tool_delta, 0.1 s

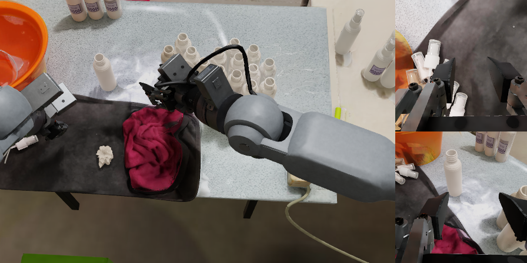R -92 886 496, -63 51 59, 69 1 72, 58. L -299 968 435, 5 92 39, 64 26 -72, 38. Camera 1041, 0 92 39, 100 0 0

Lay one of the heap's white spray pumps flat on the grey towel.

R504510480498501501501 L499478504504495504499
